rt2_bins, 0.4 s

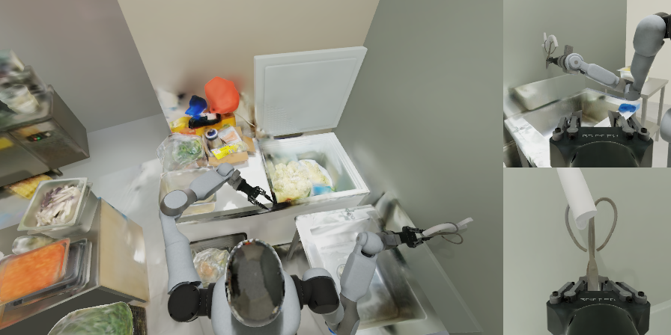R 192 -811 232, 3 -100 -2, -94 -3 -34, 18. L 412 -115 210, -62 -76 -19, -76 64 -5, 46. Camera -106 7 1183, 62 -4 -78, -8 -100 -1

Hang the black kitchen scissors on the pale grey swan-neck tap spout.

0 128 128 128 128 128 128 112 128 128 128 128 128 128 139
